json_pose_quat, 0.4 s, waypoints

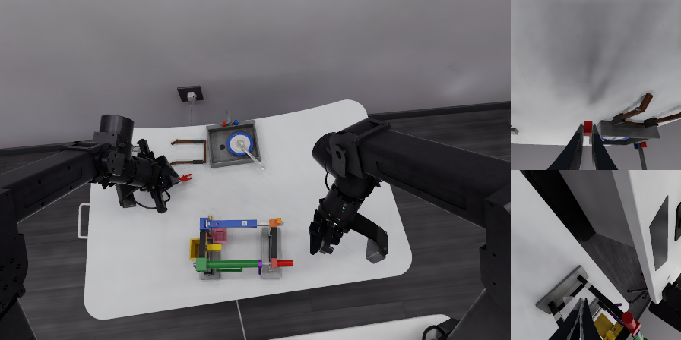R 211 -127 119, -51 38 -77, -65 42 63, 0. L 414 136 42, 11 -48 -87, 97 23 0, 7. Camera 135 -7 743, 37 -5 -93, -13 -99 0
{"right": {"position": [0.211, -0.127, 0.119], "rotation": [0.144, 0.444, -0.831, -0.303], "gripper": 0.000}, "left": {"position": [0.414, 0.136, 0.042], "rotation": [0.200, 0.601, 0.758, -0.158], "gripper": 0.007}}

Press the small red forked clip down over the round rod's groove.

{"right": {"position": [0.233, -0.151, 0.104], "rotation": [0.233, 0.143, -0.865, -0.421]}, "left": {"position": [0.400, 0.108, 0.092], "rotation": [0.246, 0.749, 0.603, -0.125], "gripper": 0.000}}
